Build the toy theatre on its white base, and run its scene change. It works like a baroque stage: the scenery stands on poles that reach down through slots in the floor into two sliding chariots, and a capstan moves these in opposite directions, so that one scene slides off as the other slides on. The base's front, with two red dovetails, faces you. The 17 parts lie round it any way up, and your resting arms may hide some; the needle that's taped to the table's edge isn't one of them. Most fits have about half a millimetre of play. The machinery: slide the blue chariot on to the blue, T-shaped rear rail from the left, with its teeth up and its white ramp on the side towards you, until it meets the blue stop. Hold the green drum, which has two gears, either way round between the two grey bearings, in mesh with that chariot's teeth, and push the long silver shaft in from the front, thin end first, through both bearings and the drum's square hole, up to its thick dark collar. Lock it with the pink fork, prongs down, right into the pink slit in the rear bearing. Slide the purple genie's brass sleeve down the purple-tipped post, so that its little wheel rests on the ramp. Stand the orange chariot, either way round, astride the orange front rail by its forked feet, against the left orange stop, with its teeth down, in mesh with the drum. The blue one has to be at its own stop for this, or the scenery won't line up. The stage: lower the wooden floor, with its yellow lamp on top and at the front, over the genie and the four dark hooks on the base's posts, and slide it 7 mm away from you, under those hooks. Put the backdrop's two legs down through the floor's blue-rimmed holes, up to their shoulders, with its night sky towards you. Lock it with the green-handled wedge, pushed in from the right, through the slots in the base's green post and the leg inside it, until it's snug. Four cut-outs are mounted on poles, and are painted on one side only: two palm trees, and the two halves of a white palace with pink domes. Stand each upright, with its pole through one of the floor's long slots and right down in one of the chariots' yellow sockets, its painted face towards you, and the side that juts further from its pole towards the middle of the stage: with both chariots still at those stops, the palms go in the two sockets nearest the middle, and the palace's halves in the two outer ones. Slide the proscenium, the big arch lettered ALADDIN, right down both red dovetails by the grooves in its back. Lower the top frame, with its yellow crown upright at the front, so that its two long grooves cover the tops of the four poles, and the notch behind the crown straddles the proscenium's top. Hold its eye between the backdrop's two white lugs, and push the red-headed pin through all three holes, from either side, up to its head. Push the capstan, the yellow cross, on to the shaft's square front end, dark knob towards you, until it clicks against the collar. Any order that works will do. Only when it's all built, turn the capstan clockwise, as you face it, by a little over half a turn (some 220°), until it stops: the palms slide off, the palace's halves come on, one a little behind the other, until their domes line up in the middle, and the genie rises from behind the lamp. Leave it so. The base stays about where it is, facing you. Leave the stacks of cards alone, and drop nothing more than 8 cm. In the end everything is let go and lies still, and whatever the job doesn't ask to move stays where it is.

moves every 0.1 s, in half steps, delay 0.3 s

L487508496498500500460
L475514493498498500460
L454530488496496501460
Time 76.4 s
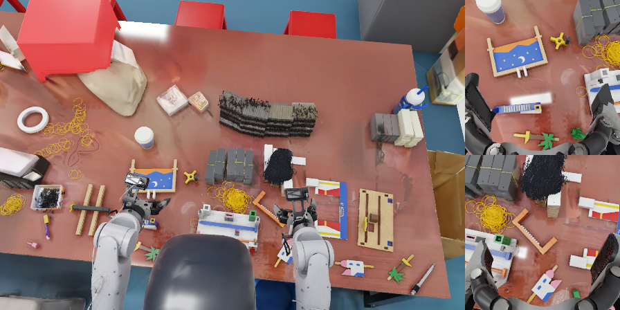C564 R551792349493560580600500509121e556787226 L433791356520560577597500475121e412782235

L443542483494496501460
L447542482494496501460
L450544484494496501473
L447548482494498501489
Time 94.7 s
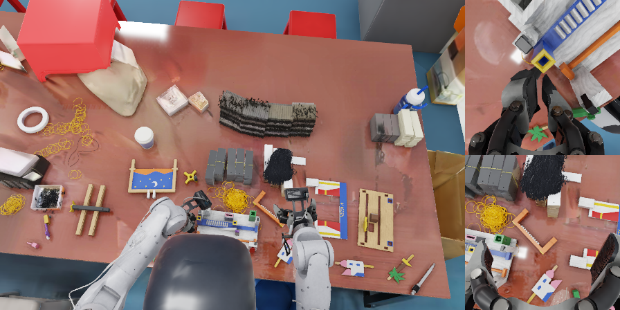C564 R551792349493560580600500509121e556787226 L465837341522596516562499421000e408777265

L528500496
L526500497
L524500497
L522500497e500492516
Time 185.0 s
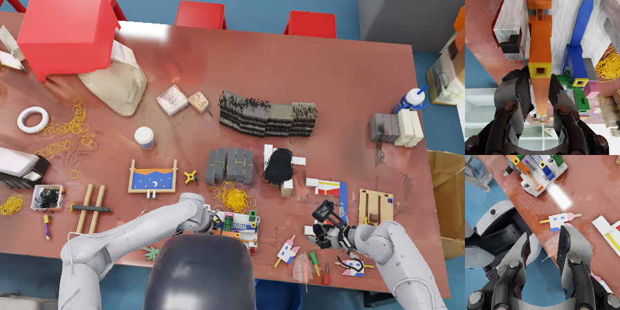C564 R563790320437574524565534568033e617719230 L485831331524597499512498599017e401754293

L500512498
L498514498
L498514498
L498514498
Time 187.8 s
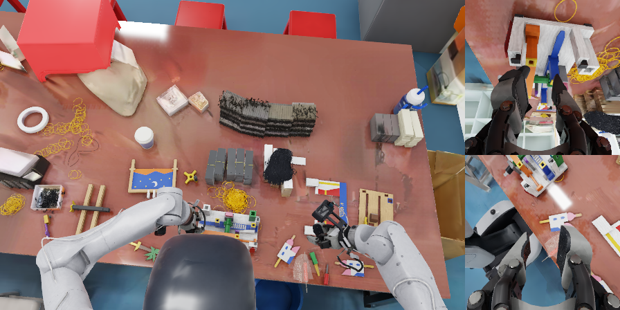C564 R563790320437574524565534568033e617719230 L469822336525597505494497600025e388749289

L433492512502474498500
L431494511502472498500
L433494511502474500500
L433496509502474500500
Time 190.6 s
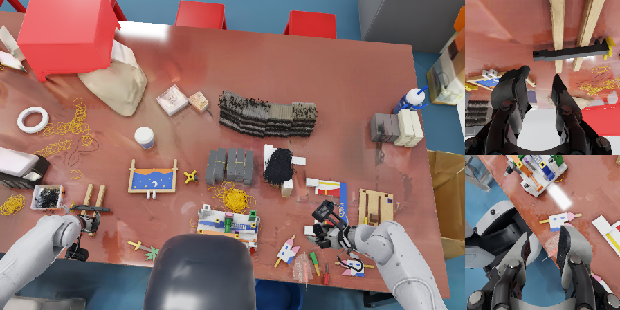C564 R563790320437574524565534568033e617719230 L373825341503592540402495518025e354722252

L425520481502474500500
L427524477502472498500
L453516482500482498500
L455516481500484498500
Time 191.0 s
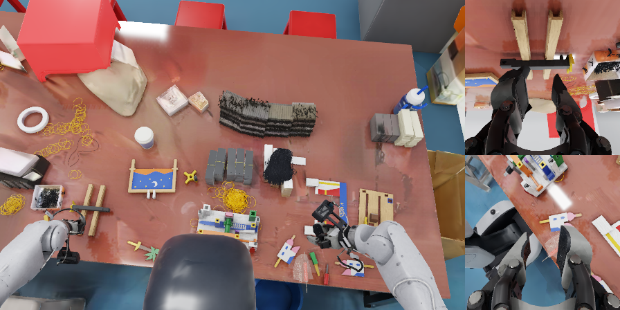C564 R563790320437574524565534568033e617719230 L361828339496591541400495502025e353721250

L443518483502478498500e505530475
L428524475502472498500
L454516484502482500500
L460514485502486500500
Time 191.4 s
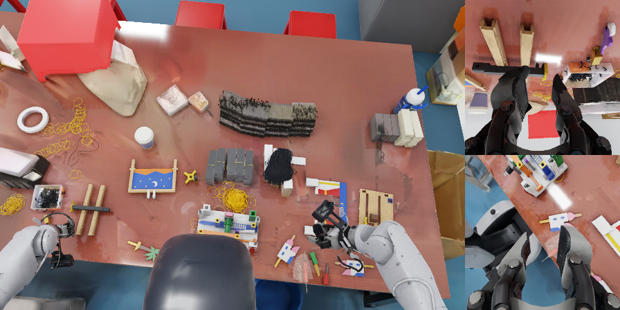C564 R563790320437574524565534568033e617719230 L348832335491591541401497486025e354726245

L462516485502486500500e511538474
L459518481500484498500e515546472
L470514484502486498500
L470508490502490500500
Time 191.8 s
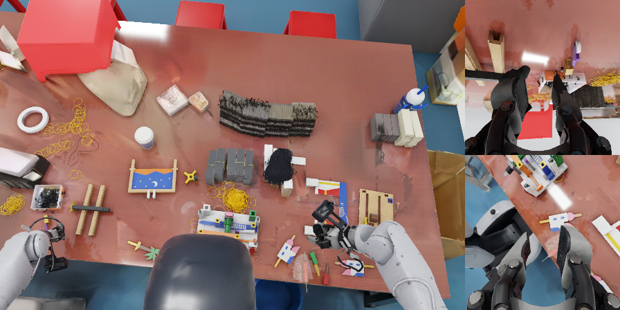C564 R563790320437574524565534568033e617719230 L338835332487590541403497474025e355731242

L479508491500492500500e512532484
L485508494500494500500e516538482
L490506497502494498500
L487504496502494498500
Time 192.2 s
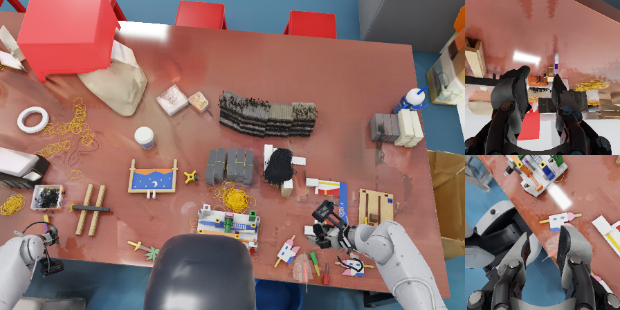C564 R563790320437574524565534568033e617719230 L332838329484590540406498467025e357737238

L485504496502494500500e515530488
L487506496e520536485
L491506495502494498500
L492498501
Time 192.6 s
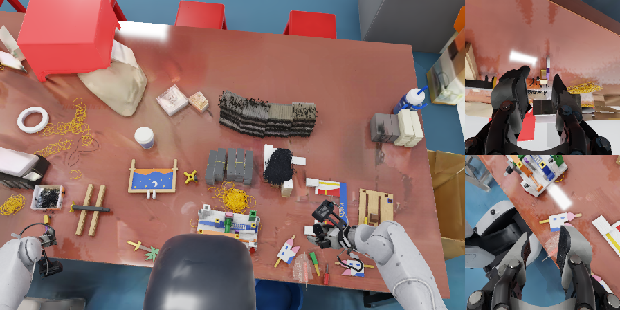C564 R563790320437574524565534568033e617719230 L330839328483590540407498464025e359741236

L496498501
hold
hold
hold
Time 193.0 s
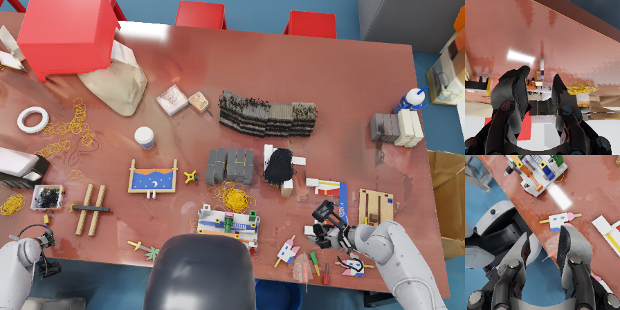C564 R563790320437574524565534568033e617719230 L328840327482590540408499462025e361746234

L499510504
L495518507
L494530513500504500500
L490538519e524540527
L492536519e526540529
L496532519
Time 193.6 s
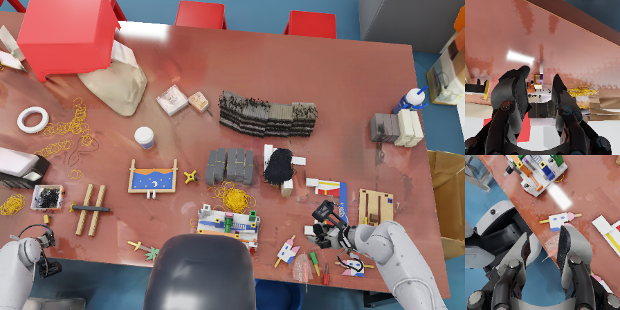C564 R563790320437574524565534568033e617719230 L328842328483590540408499462025e362747236

L496518515
L497510508
L499502504
L500502502
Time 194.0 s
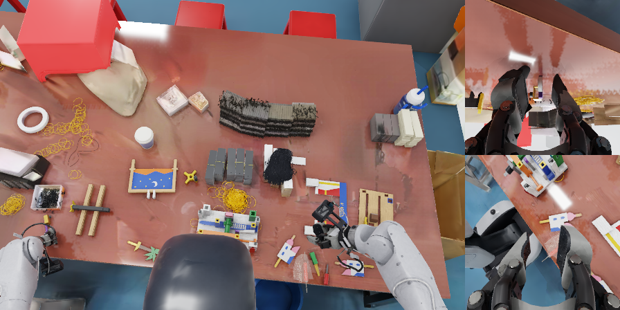C564 R563790320437574524565534568033e617719230 L326848331483590540407499463025e366753241

L500502502502502500476
L500500502500502500476
L500500498500500500488
L500500500
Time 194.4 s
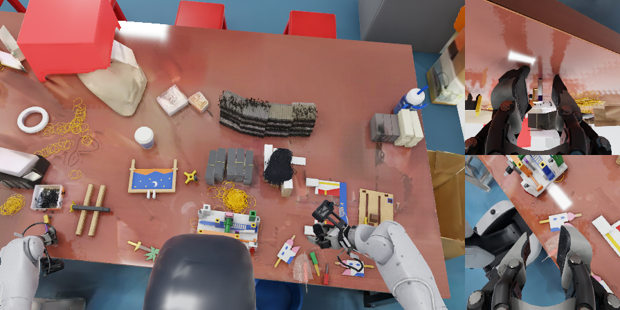C564 R563790320437574524565534568033e617719230 L326850332483590540407499463019e366754242

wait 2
L500488500
L500476500
L498458502
L498446500
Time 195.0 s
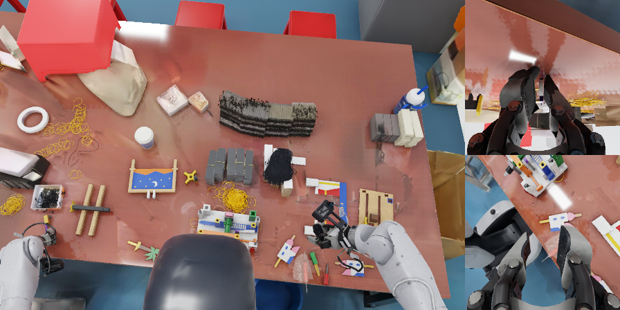C564 R563790320437574524565534568033e617719230 L326849332484590541407500463005e366754242

L498464500
L498488500
hold
hold
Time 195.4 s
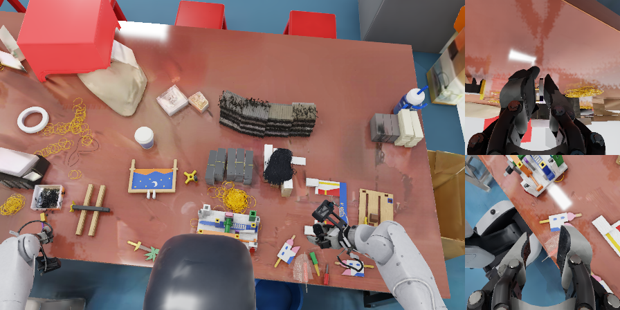C564 R563790320437574524565534568033e617719230 L326842332484590541407500463005e364750239

hold
L512492500499502506496
L520484499499506510496
L543470503500514518496
L555462501499516526496
L571462503500522528496
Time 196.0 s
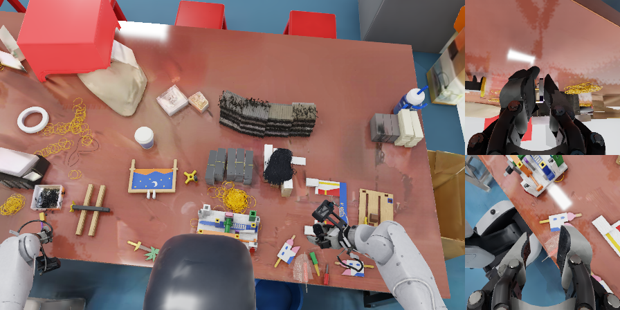C564 R563790320437574524565534568033e617719230 L326841331482590540407498463005e363749238

L571466501502522530496
L548480500500516518496e500496484
L552482499500516518496e502500486
L555472501505518528496
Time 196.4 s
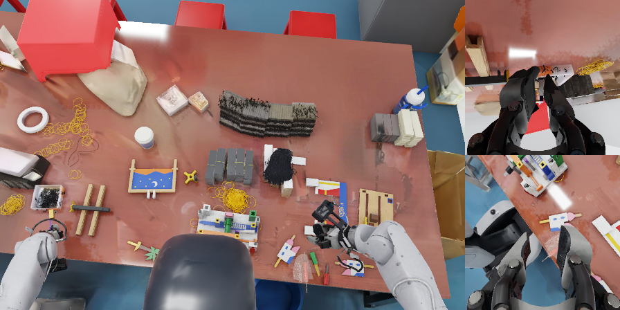C564 R563790320437574524565534568033e617719230 L337833332469585543406479474005e361745232

L551482502502516516496
L548486498502516516496
L553476501507520525496
L575476501507526527496
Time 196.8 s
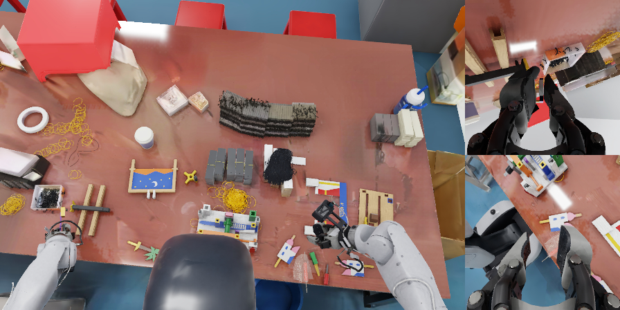C564 R563790320437574524565534568033e617719230 L347828332462579548408465484005e361743230

L572476499508524529496
L571476501508524529496e504510503
L573476503507526527496e510518499
L571478503509524525496
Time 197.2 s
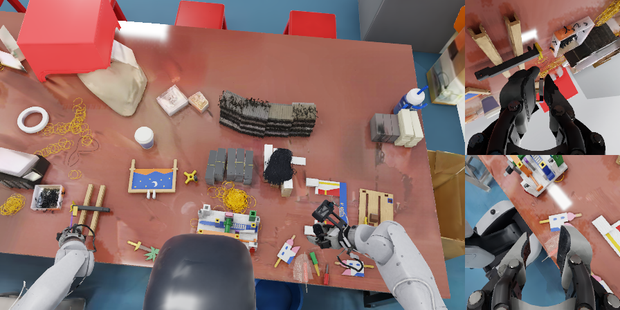C564 R563790320437574524565534568033e617719230 L357824332455568557414449494005e360742230

L569478503511524525496
L567480504511526525496
L567482502511526525496e522532479
L565482502513526525496e527536470
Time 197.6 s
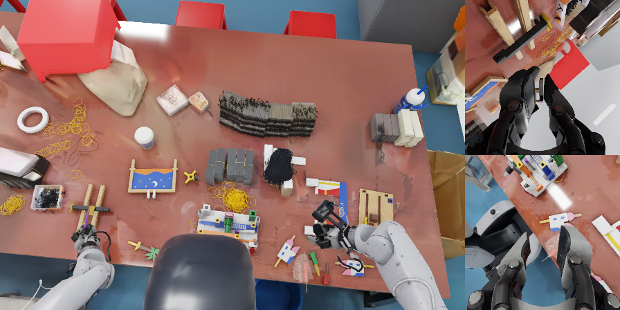C564 R563790320437574524565534568033e617719230 L370819333453555569427432504005e361745231

L562486496513524523496
L558486497511524523496
L558488499511524523496
L559486503513526525496e522524479
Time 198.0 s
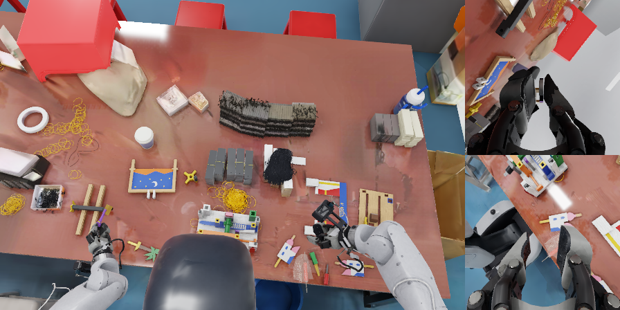C564 R563790320437574524565534568033e617719230 L384814334459539582442419509005e365750228

L559488501515526524496e523524477
L552490497515524522496
L554490497515526522496
L556488499515526522496
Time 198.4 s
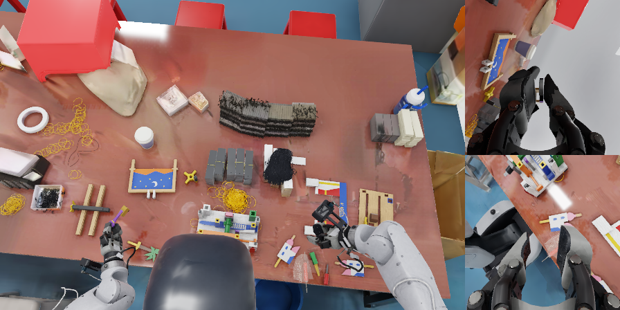C564 R563790320437574524565534568033e617719230 L396810334469524592460409510005e368753226

L557488501515526522496
L555488501515526522496e515514492
L555488501515526522496e515514492
L550492500515526522496
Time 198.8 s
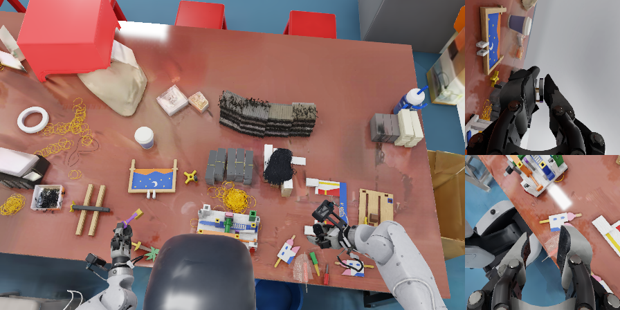C564 R563790320437574524565534568033e617719230 L407808334484509598477403505005e370756225

L553494501517526522496
L553492501517526522496
L553492501517526520496
L553490501517526520496
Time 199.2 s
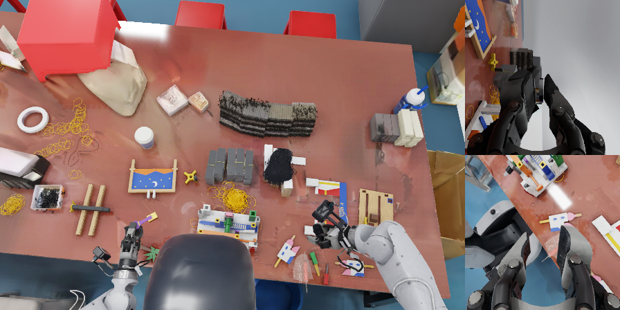C564 R563790320437574524565534568033e617719230 L418805334503497600493400497005e372758225

L553490503517526522496
L553490501519528522496e509512509
L551490502519528522496e509512509
L547492504517524522496
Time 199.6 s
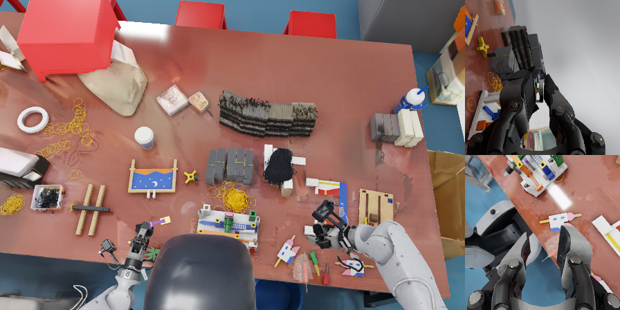C564 R563790320437574524565534568033e617719230 L428804334521488597505401487005e373760227

L549490504519526520496
L551494502519526520496
L551496502517526522496
L551494502519526522496
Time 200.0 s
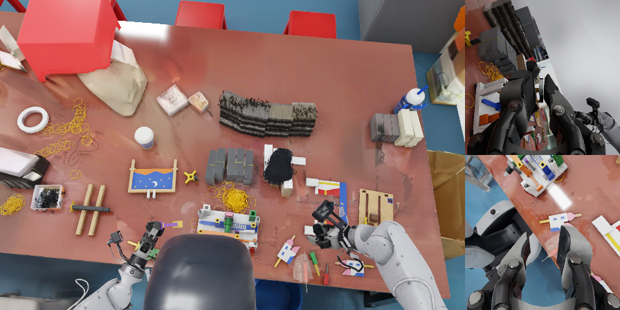C564 R563790320437574524565534568033e617719230 L439802333542482589517405472005e374762229

L549492502519526522496
L549494504519526522496
L551494502519526522496
L549496504519526522496
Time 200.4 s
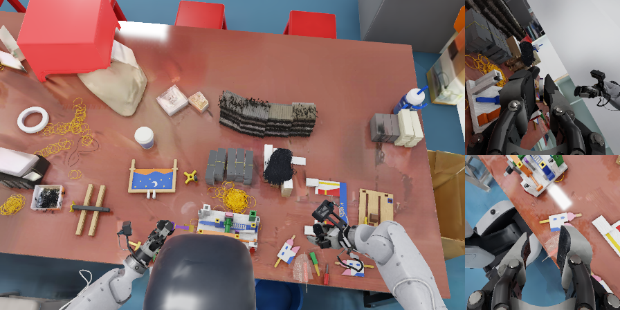C564 R563790320437574524565534568033e617719230 L450801333561479576524413457005e375763235

L551494502519526520496
L549494504519526522496
L551496502519526522496
L549496502521524522496
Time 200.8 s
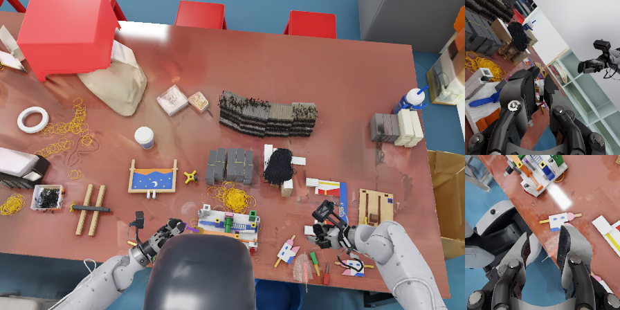C564 R563790320437574524565534568033e617719230 L460801333577481561527424441005e376764241

L549498502521524522496
L549498502519524522496
L549496502519524522496
L549496502519526522496e507490556
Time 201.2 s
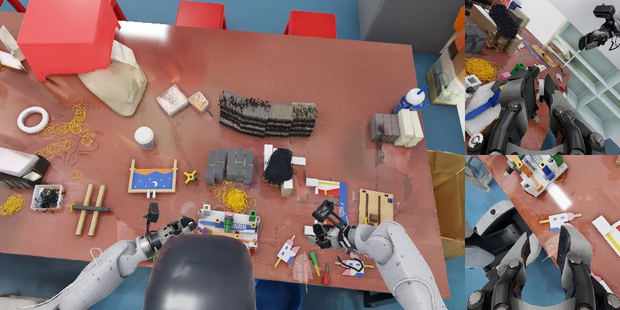C564 R563790320437574524565534568033e617719230 L471801332590489541526439425005e377765250

L549498502521526522496e510488559
L547500502521526524496
L549500502521524524496
L549498502521524522496
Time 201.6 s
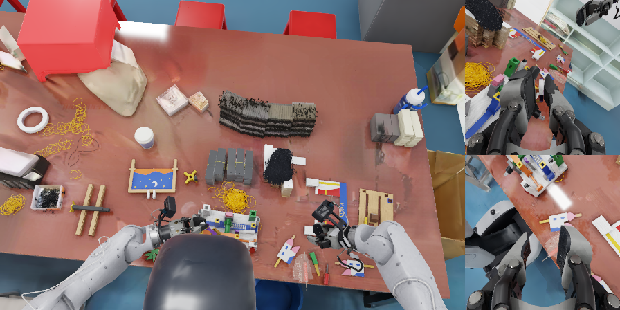C564 R563790320437574524565534568033e617719230 L481801332597499523520453414005e380765259

L549500502521524522496
L549502502521522524496
L549500502521522524496e521480558
L549500502521524522496e524476561
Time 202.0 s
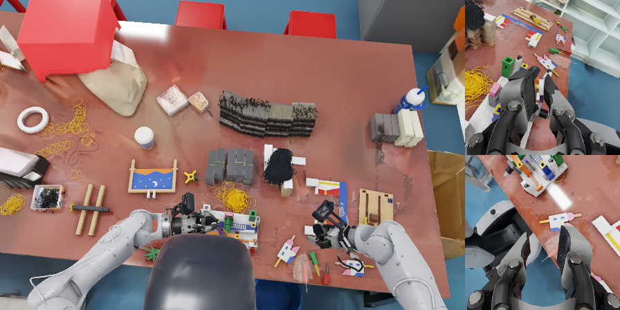C564 R563790320437574524565534568033e617719230 L491802332599514507511469406005e383763268

L547504502523524523496
L529502502514514514496
L524502501511512511496
L524512501512512515496
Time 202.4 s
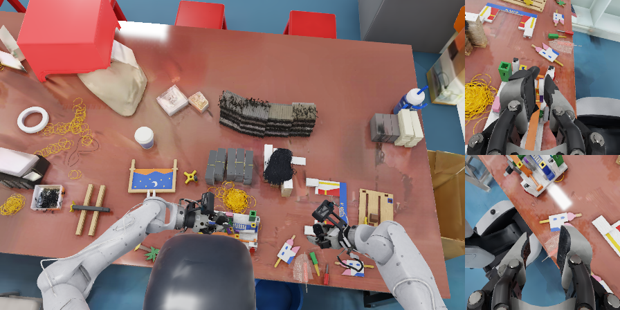C564 R563790320437574524565534568033e617719230 L500803332595530494499484401005e388761278

L530508500514512512496e521476540
L516502502509508507496e508474531
L506508503505506507496
L506512503505504505496
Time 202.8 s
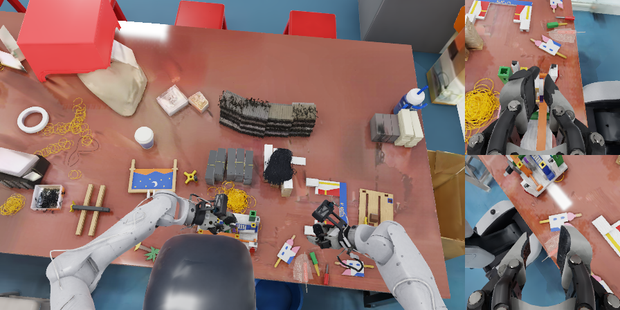C564 R563790320437574524565534568033e617719230 L505805332591539490493491401005e393759284

L510512499504504503496
L508512499504504503496e508486517
L506508501e504480520
L502508502
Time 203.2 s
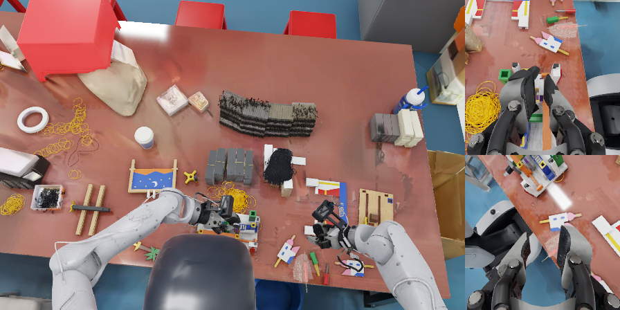C564 R563790320437574524565534568033e617719230 L508806332589544487488496401005e395756288

L498512502
L500510502
L500504502
Le501490508
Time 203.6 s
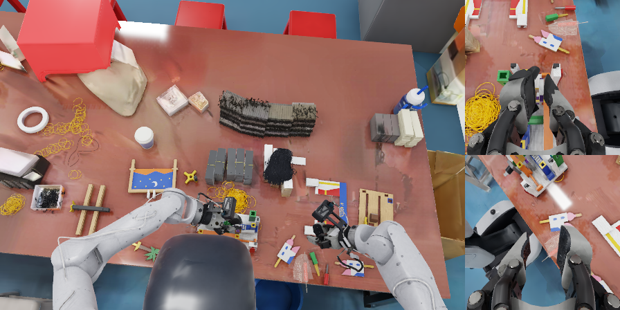C564 R563790320437574524565534568033e617719230 L509808332588545487487497401005e396754291

Le499490508
hold
hold
hold
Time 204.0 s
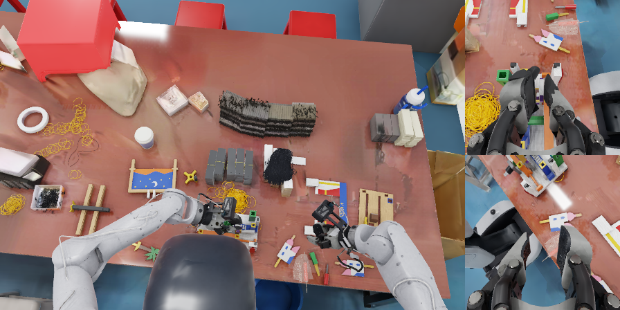C564 R563790320437574524565534568033e617719230 L509809332588545487487497401005e396754291

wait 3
L500508500502500504496
L500514498505500505496
L499510496504500503496
L501506494
L499508496
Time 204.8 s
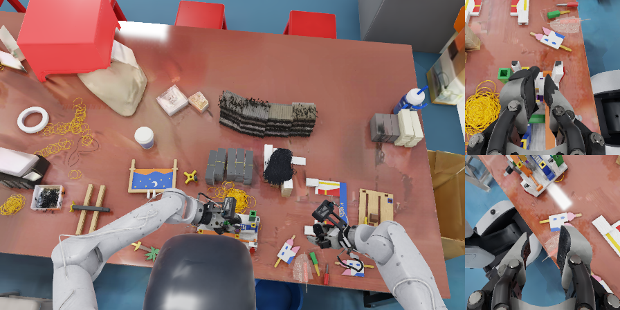C564 R563790320437574524565534568033e617719230 L509810332588546487487498401005e396753292

L499510496e501490508
L501510496e501488510
L500512498
L500512500
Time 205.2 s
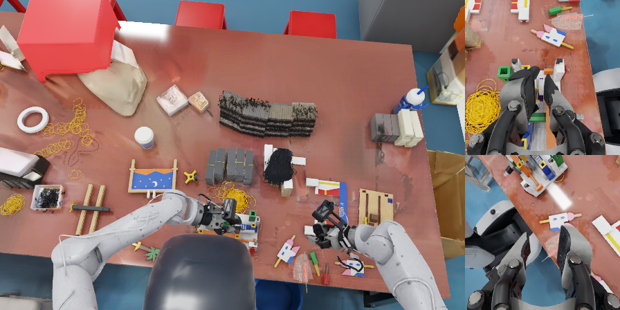C564 R563790320437574524565534568033e617719230 L509811332587548489487499401005e396753291

L502510498
L502506498
L502504498
L500504498
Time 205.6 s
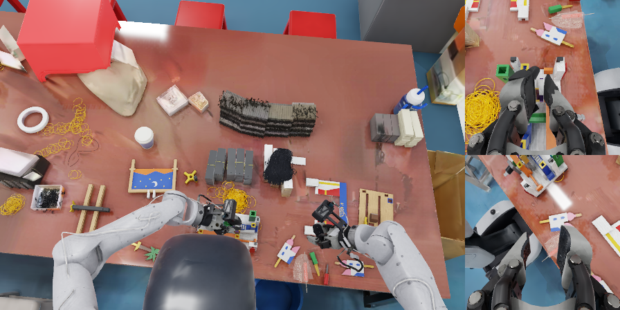C564 R563790320437574524565534568033e617719230 L509813332587548489487499401005e396752293

hold
hold
hold
hold
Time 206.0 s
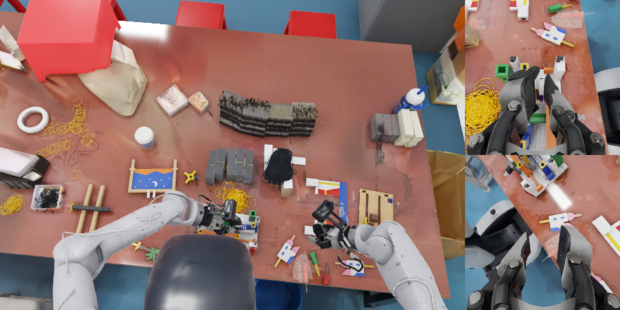C564 R563790320437574524565534568033e617719230 L509814332587548489487499401005e397752293

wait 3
L502514498
L502526498
L500534498502498502496
L500532500
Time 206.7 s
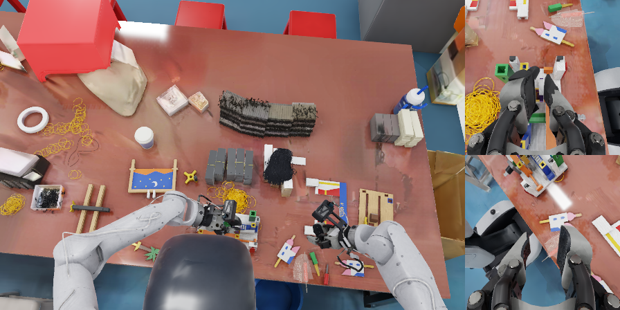C564 R563790320437574524565534568033e617719230 L509814332587548489487499401005e397752293

L500522500
L500518500
L500518500
L500518500
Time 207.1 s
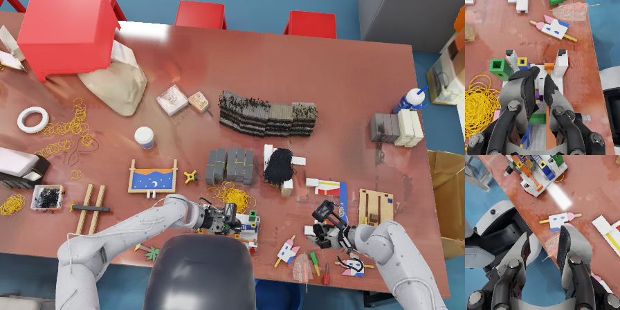C564 R563790320437574524565534568033e617719230 L509820332587548490488501401005e399754292

L500516500
L500510500e503494508
L500510500e503492508
L500510500
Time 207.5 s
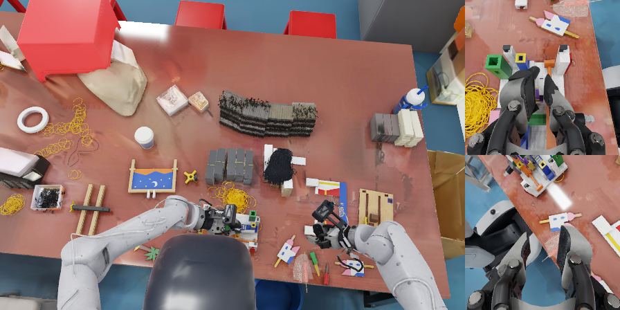C564 R563790320437574524565534568033e617719230 L509823332587548490488501401005e400755292

L500512500
L500506500
hold
hold
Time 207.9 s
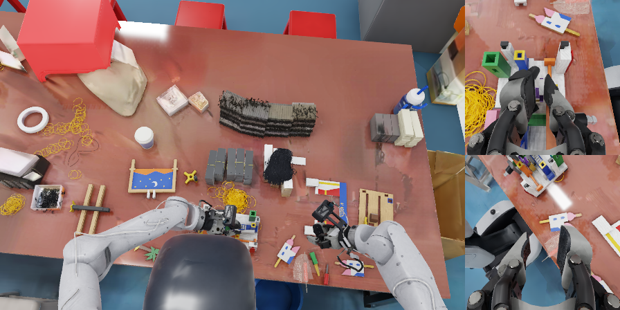C564 R563790320437574524565534568033e617719230 L509825332587548490488500401005e401755293

hold
R513504504500506498500 L500500500500498500514
R527506509499510496500 L500500500500498500512
R550514516499518492500 L496498499500500500509
R565520522499524490500 L492494501
R559520519499520492500 L490494501
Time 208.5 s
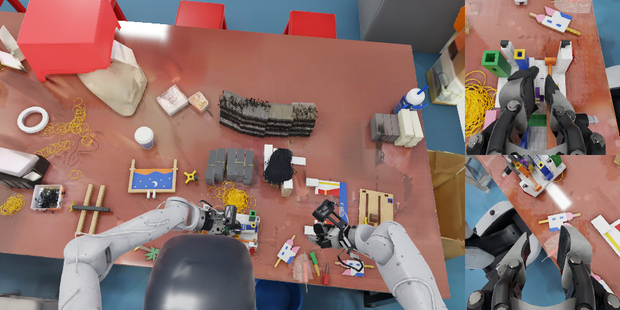C564 R564790320438575525567533566033e617719230 L509826332587549490489501401011e401755293

R559522519499520492500 L482486502
R565528520499522490500 L472478504
R569532520497524490500 L467474508
R567534520497524490500 L461468507500494500521
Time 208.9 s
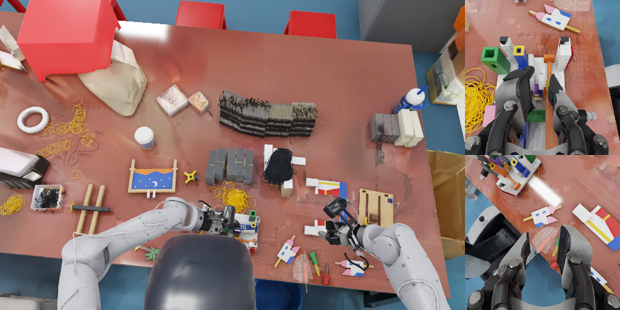C564 R574793324445578532576530558033e617719229 L508826332587549490489500401015e400755292

R563534522499522490500 L454462506498488500521
R561536521499522492500 L450460504498488498513
R561538521499522492500 L446460501498484498500
R561540521497522490500 L442458501496478499500
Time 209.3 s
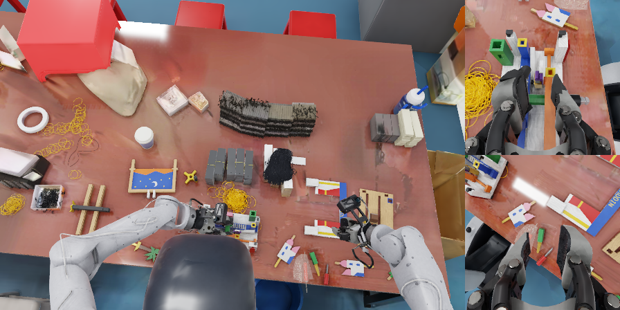C564 R587798328457581539586525544033e617719229 L501822332587549491490500401023e394752291

R559542521497520490500 L441456497494476499500
R559542521499520492500 L441458497494476499500
R559544519499520492500 L441460497494476499500
R559546517497520490500 L441464497496476501500
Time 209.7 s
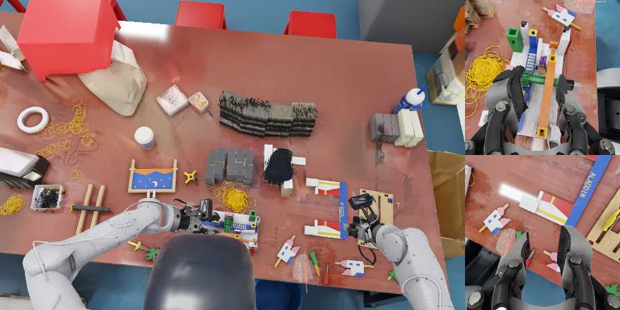C564 R601806334470584545594519528033e617721233 L489813334587548503505498400035e380746284

R557546519497520490500 L441466497496476501500
R555546519499520492500 L441466495494476499500
R555548519499520492500 L439468498494476499500
R555550517497520492500 L441470497494476501500
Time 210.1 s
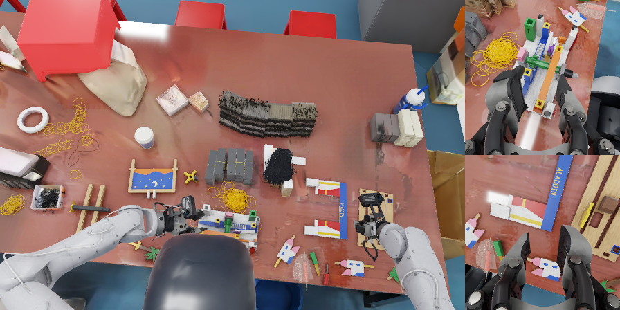C564 R612813337481586548598513515033e616723237 L478806334586549515521494402035e370741277

R551552518497518492500 L441472497494476501500
R551552518497518492500e486538534 L441472497494476499500
R551554518497518492500e482542535 L437472498496474499500
R548556516499520492500 L433474498496474499500
